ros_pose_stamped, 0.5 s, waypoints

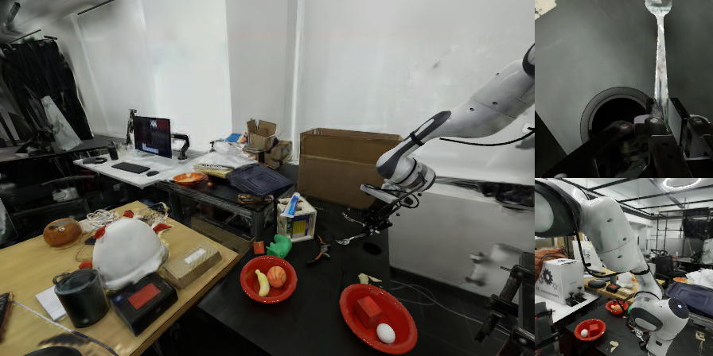R 555 -239 63, 15 45 -88, 95 -32 0, 14. Camera 331 521 563, 69 -63 -36, -67 -74 1
pose: {position: {x: 0.5545, y: -0.2385, z: 0.0633}, orientation: {x: -0.787, y: -0.566, z: -0.198, w: 0.142}}
gripper: {position: 0.0141}

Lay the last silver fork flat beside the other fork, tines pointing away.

pose: {position: {x: 0.5670, y: -0.2833, z: 0.0667}, orientation: {x: -0.929, y: -0.266, z: -0.248, w: 0.073}}
gripper: {position: 0.0003}
